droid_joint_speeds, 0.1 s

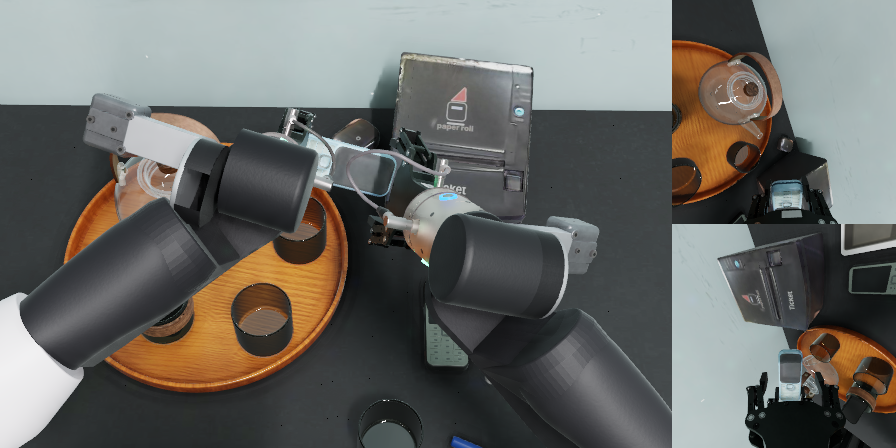R joints 37 15 -40 -100 127 -50 -61, 561 -15 201, 72 27 -64, -69 24 -68, 69. L joints -59 23 59 -88 -129 -36 69, 599 77 196, 68 -7 -73, 70 -24 67, 44. Camera 96 16 848, 54 2 -84, 4 -100 0

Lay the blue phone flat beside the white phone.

[-0.02, -0.11, 0.05, 0.25, 0.04, 0.18, 0.17, 0.01, 0.00, 0.00, 0.00, 0.00, 0.00, 0.00, 0.00, 1.00]
